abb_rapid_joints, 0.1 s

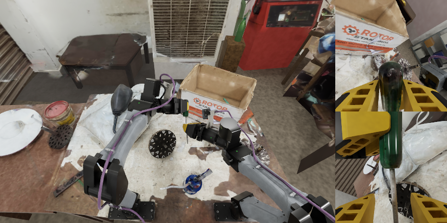R joints 23 62 36 13 -32 35, 289 -13 248, 56 81 -19, 54 -53 -66, 40. L joints -17 87 81 -31 45 -18, 356 1 298, 34 -84 -43, -52 -54 66, 24. Camera -106 60 840, 62 2 -78, 2 -100 -1
T_ROB_R: MoveAbsJ [22.6,61.7,35.6,13.5,-31.6,35.3], vmax, fine, tool0;
T_ROB_R: g_MoveTo 40.2;
T_ROB_L: MoveAbsJ [-16.7,86.8,80.5,-31.0,45.1,-18.5], vmax, fine, tool0;
T_ROB_L: g_MoveTo 24.3;

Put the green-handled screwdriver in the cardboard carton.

T_ROB_R: MoveAbsJ [23.7,64.2,36.6,15.7,-29.5,35.8], vmax, fine, tool0;
T_ROB_R: g_MoveTo 34.4;
T_ROB_L: g_MoveTo 0.0;
